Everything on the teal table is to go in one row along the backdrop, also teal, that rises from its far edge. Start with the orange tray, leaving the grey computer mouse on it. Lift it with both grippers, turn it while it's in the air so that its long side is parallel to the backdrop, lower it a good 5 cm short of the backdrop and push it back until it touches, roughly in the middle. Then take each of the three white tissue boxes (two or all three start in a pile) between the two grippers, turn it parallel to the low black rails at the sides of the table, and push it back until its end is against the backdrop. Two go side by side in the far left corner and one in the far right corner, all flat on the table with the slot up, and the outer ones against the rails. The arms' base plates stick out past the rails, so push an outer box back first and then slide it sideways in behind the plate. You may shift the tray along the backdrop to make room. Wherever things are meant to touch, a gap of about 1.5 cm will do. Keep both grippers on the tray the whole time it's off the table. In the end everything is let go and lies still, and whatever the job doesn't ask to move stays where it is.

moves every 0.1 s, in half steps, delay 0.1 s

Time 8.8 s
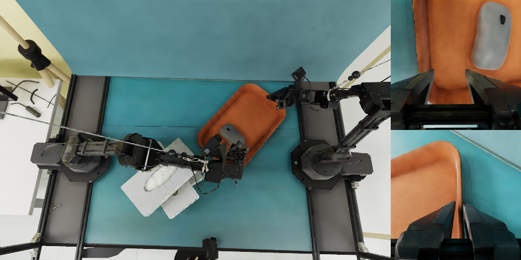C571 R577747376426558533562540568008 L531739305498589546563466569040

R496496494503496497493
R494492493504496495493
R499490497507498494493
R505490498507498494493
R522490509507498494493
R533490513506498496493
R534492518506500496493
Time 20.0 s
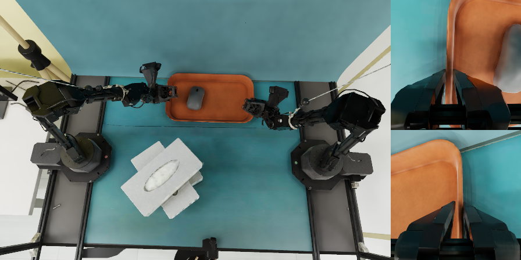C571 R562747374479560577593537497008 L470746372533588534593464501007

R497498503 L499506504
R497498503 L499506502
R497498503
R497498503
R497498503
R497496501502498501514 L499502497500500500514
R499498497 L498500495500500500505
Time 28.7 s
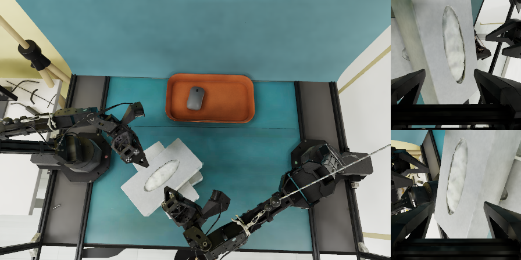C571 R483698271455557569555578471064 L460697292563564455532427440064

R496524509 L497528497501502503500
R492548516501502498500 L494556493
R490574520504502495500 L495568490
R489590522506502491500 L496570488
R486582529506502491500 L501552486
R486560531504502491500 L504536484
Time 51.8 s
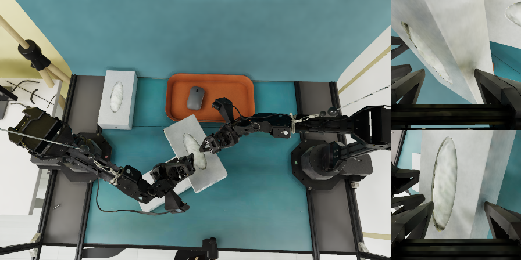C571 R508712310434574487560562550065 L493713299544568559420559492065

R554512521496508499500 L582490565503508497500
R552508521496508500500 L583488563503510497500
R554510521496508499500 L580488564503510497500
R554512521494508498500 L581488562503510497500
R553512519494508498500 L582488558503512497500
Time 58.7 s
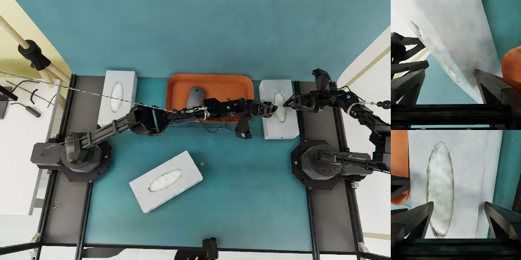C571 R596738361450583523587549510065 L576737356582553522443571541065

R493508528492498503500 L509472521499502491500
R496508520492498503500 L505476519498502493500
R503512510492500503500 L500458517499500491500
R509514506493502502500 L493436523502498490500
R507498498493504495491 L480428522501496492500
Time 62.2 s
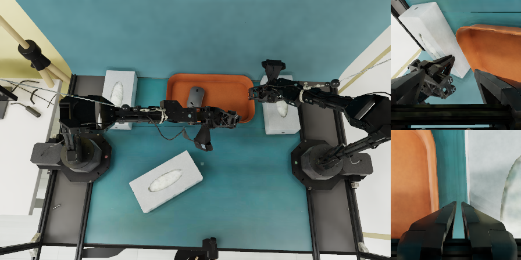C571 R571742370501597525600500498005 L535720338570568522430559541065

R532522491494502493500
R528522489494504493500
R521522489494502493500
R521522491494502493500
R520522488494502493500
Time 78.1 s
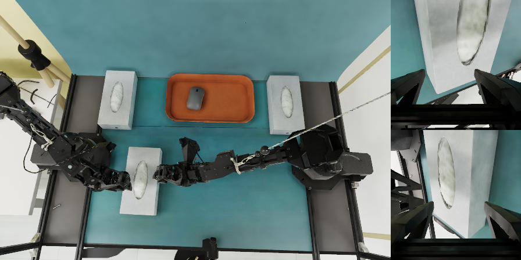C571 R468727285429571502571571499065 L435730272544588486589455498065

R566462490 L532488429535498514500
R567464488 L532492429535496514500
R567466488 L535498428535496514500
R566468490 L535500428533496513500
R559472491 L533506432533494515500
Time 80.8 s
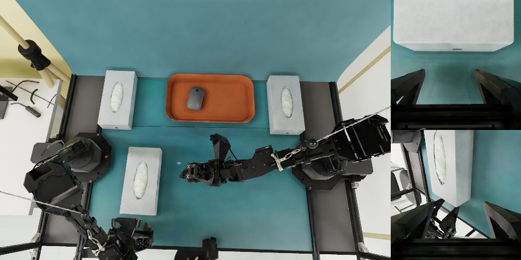C571 R491714283429571501571571499065 L445748243504582557600499494065

L501494496
L503496499
L501496498
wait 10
L503502520
L506504539
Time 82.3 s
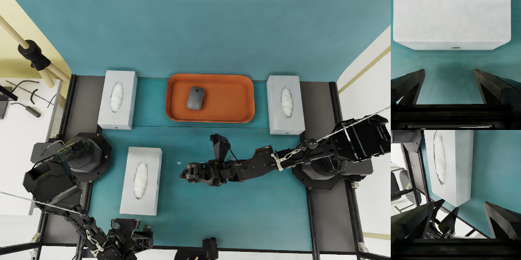C571 R491714283429571501571571499065 L445747243505582557600498494065

L505506552502498501500
L507508559
L505508562
L506506567
L505506575505498504500
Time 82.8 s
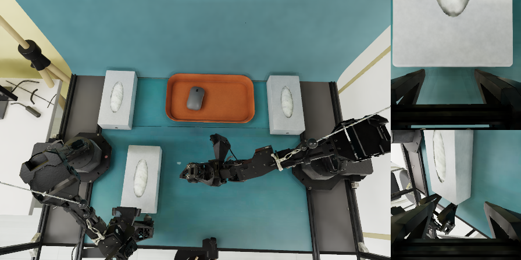C571 R491714283429571501571571499065 L445747253506582556600497494065

L505506579505498504500
L504506583
L504508583
L504506583
L501508584
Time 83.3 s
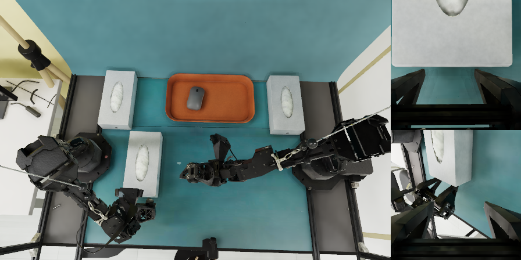C571 R491714283429571501571571499065 L446748269505582557600497495065

L499508584
L499508584505498504500
L497508583504496506500
L497508585504496506500
L497508585504498506500
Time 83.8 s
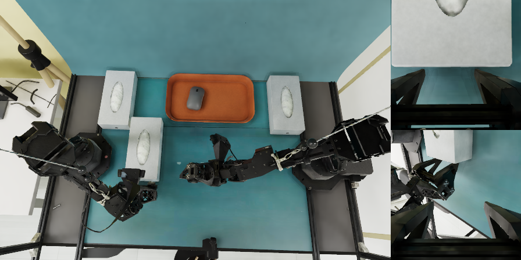C571 R491714283429571501571571499065 L447748285504582557600497497065

L496508582504498506500
L496510582504498506500
L496508582
L493508583
L491510582502498505500
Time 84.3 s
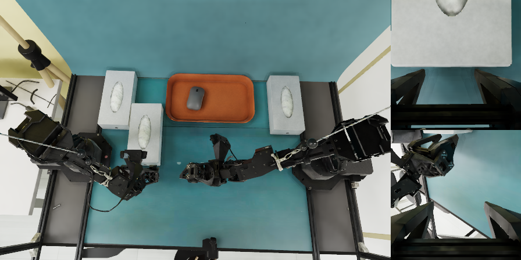C571 R491714283429571501571571499065 L447748299504582557600497498065

L492510581502500505500
L492510581502500505500
L492510581503500508500
L490510580503500508500
L490510580502502507500
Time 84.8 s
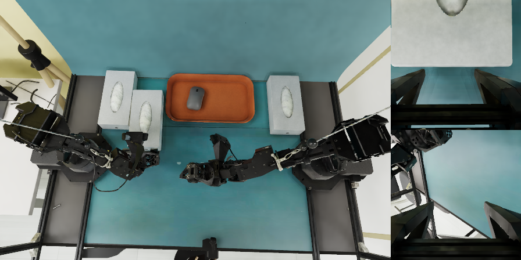C571 R491714283429571501571571499065 L447748315504582557600497498065

L491510578502502507500
L489510554502500507500
L490510548502500507500
L491510546502502507500
L488510542502500507500
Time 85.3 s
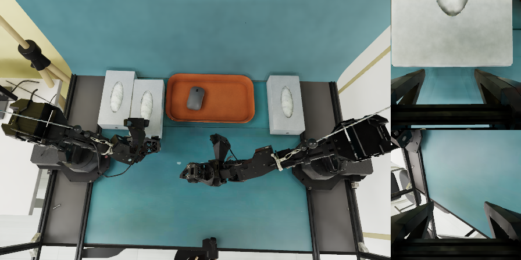C571 R491714283429571501571571499065 L448748327504582557600497497065

L487510538502500507500
L489510532502502507500
L488512525500502506500
L489512523500500506500
L489512522499500508500
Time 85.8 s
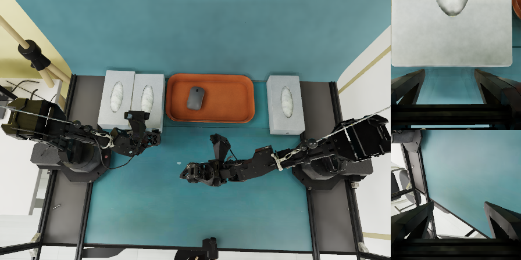C571 R491714283429571501571571499065 L448748333505582557600497497065

L489510523501500509500
L491510518502500507500
L491510518502500507500
L492512520500502506500
L492512520500502506500
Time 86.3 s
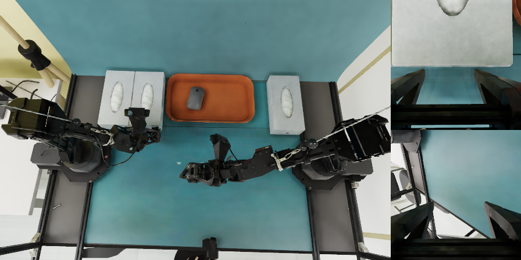C571 R491714283429571501571571499065 L448748336504582557600497497065

L490512515500500506500
L488510515502500507500
L488510515502500507500
L488510515502500507500
L488510515502498507500
L486510514502498507500
L486510514502498507500
L486510514502498507500
L488508515502500507500
L488510515501498509500
L488508515502498507500
L488508515502498507500
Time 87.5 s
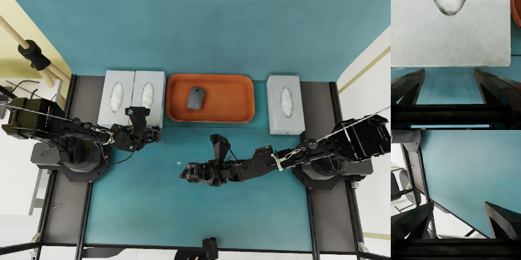C571 R491714283429571501571571499065 L448748336505582557600496496065

L486508514502498507500
L494496498502500505500
L498486482
L505460461
L510442448501502503500
L513430445
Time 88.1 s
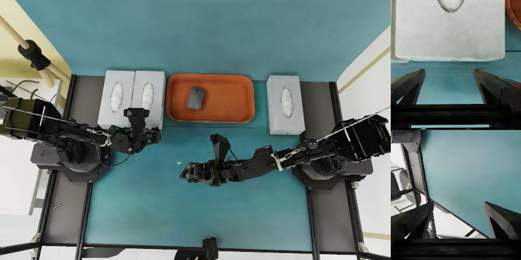C571 R491714283429571501571571499065 L448743332505582557600497497065

L512426449
L509454467
L504482484
hold
L502504501
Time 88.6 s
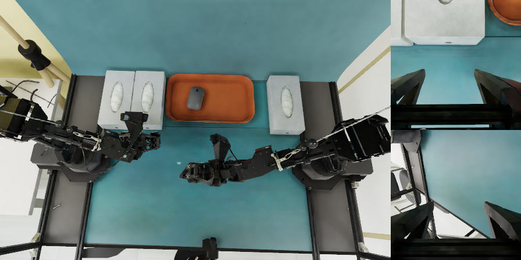C571 R491714283429571501571571499065 L450731324505582557600496496065

L502506501
L502506501
L501506503
L501508503
L500504500
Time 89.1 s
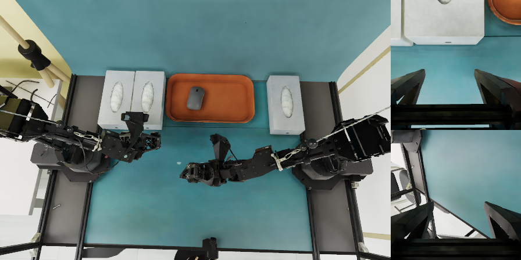C571 R491714283429571501571571499065 L450732324505582557600497496065

L499502502
hold
hold
hold
hold
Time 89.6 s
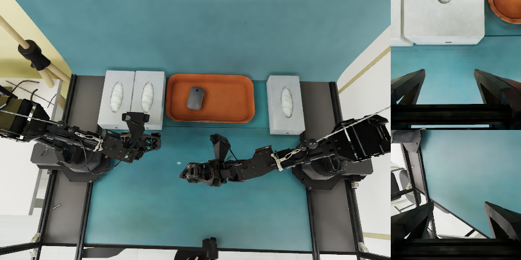C571 R491714283429571501571571499065 L450732324504582557600498495065

hold
hold
hold
hold
hold
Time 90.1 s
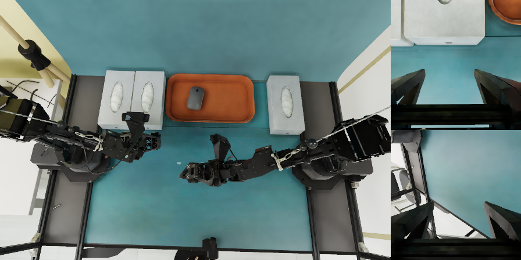C571 R491714283429571501571571499065 L450732325504582557600498496065

hold
hold
hold
hold
hold
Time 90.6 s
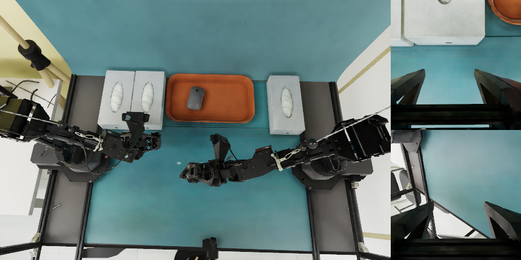C571 R491714283429571501571571499065 L450732325504582557600498496065

done
